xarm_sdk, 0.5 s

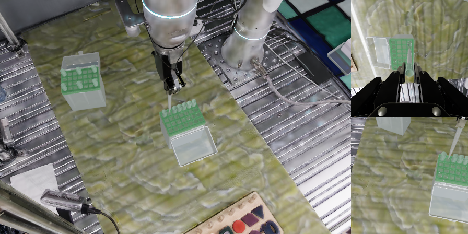R 409 148 287, 0 0 -100, -11 -99 0, 14. Camera 615 528 1008, -23 -37 -90, -88 48 2
arm.set_servo_cartesian([408.5, 148.1, 287.1, -179.9, 0.0, -6.2])
arm.set_gripper_position(125)

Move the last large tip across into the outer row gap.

arm.set_servo_cartesian([403.0, 145.1, 264.3, -180.2, 0.8, -6.3])
arm.set_gripper_position(0)
